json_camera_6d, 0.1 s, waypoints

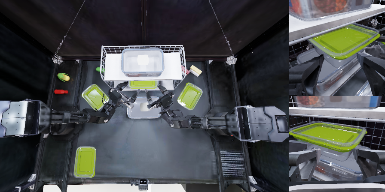R 38 -47 665, -49 -82 29, 87 -47 12, 57. L -57 -53 664, 64 -72 26, 77 62 -16, 60. Camera 771, 0 -22 -97
{"right": {"position": [0.038, -0.047, 0.665], "rotation": [-0.035, -0.310, -0.950, 0.872, -0.473, 0.122], "gripper": 0.057}, "left": {"position": [-0.057, -0.053, 0.664], "rotation": [0.045, -0.308, -0.950, 0.770, 0.617, -0.163], "gripper": 0.060}}

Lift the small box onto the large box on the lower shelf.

{"right": {"position": [0.023, -0.075, 0.688], "rotation": [-0.032, -0.298, -0.954, 0.845, -0.517, 0.133], "gripper": 0.056}, "left": {"position": [-0.047, -0.079, 0.691], "rotation": [0.055, -0.298, -0.953, 0.738, 0.655, -0.163], "gripper": 0.059}}
